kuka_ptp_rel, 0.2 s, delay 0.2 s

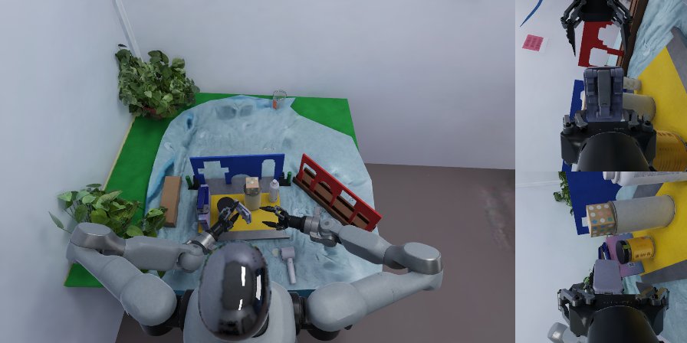R joints 7 26 -85 104 151 -26 -25, 423 -51 219, 29 94 -19, -20 -13 -97, 96. L joints -4 -32 97 -122 -2 34 -41, 462 48 199, 81 -55 -20, -26 -4 -96, 67. Camera -132 -40 1397, 55 1 -84, 2 -100 1

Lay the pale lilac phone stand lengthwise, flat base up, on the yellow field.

R: PTP_REL {A1 -0.19, A2 0.08, A3 -0.03, A4 -0.14, A5 0.33, A6 -0.41, A7 -0.21}
R: GRIP(96.7)
L: PTP_REL {A1 0.57, A2 -0.22, A3 -0.29, A4 -0.02, A5 -0.23, A6 0.72, A7 -0.56}
L: GRIP(26.7)
